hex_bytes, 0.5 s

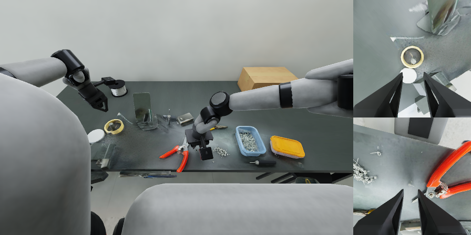R 84 524 322, 0 100 0, -98 0 -17, 28. L -340 408 456, 11 98 13, 76 0 -65, 41. Base. Camera 561, -1 72 69, 100 1 0

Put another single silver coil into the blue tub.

81780891280380A807AC6800800800800800800870800800800
